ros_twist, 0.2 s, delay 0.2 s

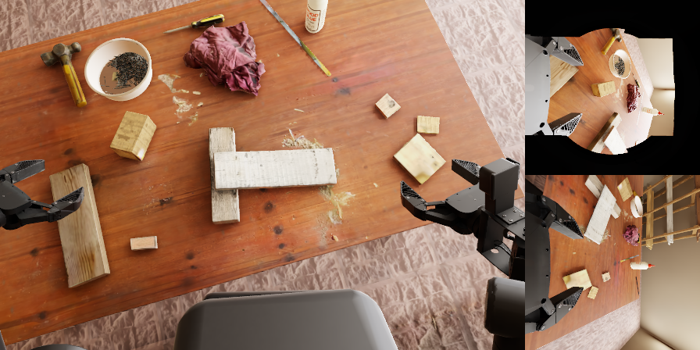R 372 -288 150, 72 33 -61, 40 -92 -2, 108. L 364 435 144, 64 -41 -65, -52 -85 2, 108. Camera 146 -5 855, 29 5 -96, 1 -100 -5

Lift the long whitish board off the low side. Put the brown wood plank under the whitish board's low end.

right_twist: {linear: {x: 0.030, y: 0.252, z: -0.070}, angular: {x: -0.21, y: 0.28, z: 1.02}}
right_gripper: {position: 0.108}
left_twist: {linear: {x: -0.034, y: 0.020, z: -0.052}, angular: {x: 0.44, y: 0.34, z: -1.03}}
left_gripper: {position: 0.108}
